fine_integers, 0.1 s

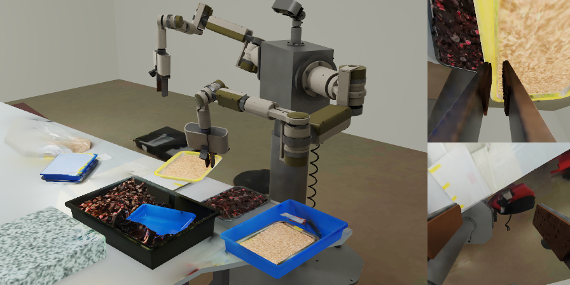R 436 -378 341, 2 0 -100, -2 -100 0, 84. L 388 116 184, -22 -34 -91, 76 -65 6, 12. Camera 940 1678 870, -32 -88 -34, -94 34 0
43555,-37781,34149,-31410,238,-280,8400,38785,11550,18382,26113,11862,-5158,1163

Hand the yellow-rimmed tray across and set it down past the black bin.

43554,-37781,34145,-31407,260,-291,8400,38661,10770,18487,26122,11861,-5115,0
